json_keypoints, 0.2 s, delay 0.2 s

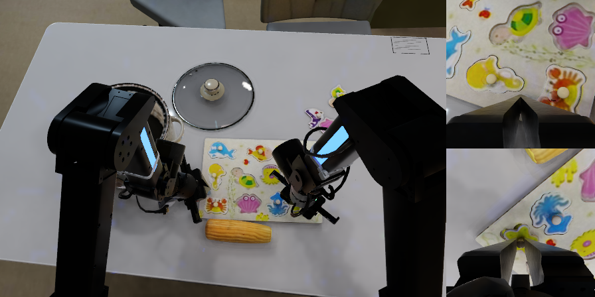R 267 -139 27, 10 -8 -99, 69 72 1, 10. L 315 85 20, 22 -46 -86, -96 -25 -12, 0. Camera -1 0 850, 46 5 -89, -1 -100 -6
{"right": {"points": [255.4, -129.2, 145.5, 256.5, -149.9, 26.4, 277.4, -128.0, 26.6]}, "left": {"points": [288.2, 139.8, 122.8, 305.4, 82.1, 18.6, 324.6, 87.0, 20.9]}}

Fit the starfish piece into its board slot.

{"right": {"points": [251.7, -132.1, 140.8, 255.5, -150.7, 21.9, 269.4, -136.3, 21.8]}, "left": {"points": [281.2, 145.0, 116.6, 294.7, 93.8, 8.5, 313.9, 99.0, 10.3]}}
